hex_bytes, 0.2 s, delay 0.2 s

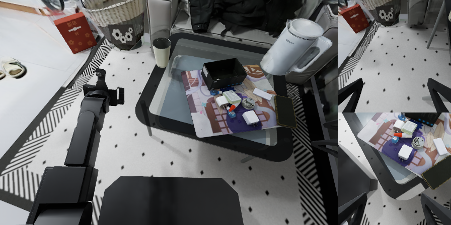R 437 387 154, -39 81 43, 74 1 67, 82. L -247 509 400, -9 54 84, 99 15 1, 99. Base. Camera 581, 1 87 49, 100 -2 0

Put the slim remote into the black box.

8008008008008008002FD80080080080080080001C87E7E0810
